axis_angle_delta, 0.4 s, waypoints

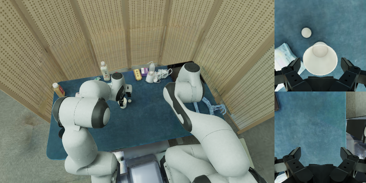R 340 -246 328, 4 1 -100, -100 -2 -4, 85. L 481 118 93, -1 0 -100, -100 2 1, 85. Camera -112 17 1185, 52 -2 -85, -6 -100 -1

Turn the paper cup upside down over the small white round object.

left position: 0.1 0.0 -3.6; rotation: 0.29 -0.96 0.04 0.2
